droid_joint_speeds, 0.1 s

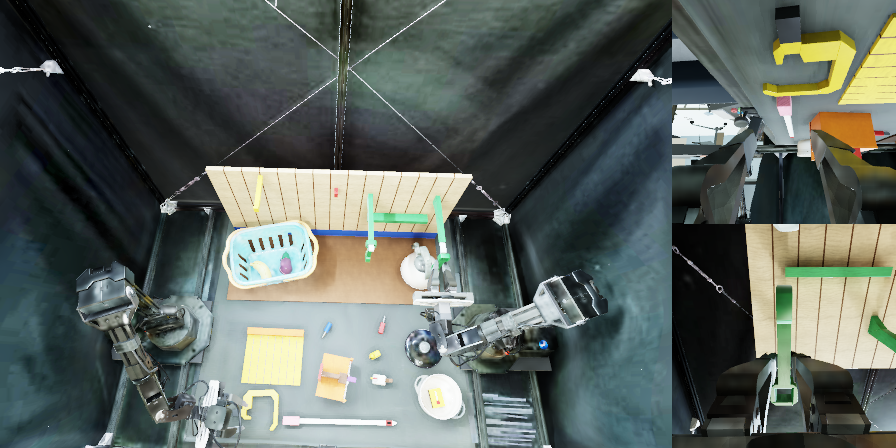R joints 19 -15 58 -75 104 -44, 152 -284 253, 100 0 -1, 0 100 0, 11. L joints -70 -7 51 -111 -47 64, -230 230 91, -7 -74 -66, 100 -9 0, 44. Camera -216 12 1228, 44 -1 -90, 2 -100 2

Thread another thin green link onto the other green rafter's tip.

[-0.16, -0.05, 0.04, -0.12, -0.11, -0.04, 1.00, 0.00, 0.00, 0.00, 0.00, 0.00, 0.00, 0.31]
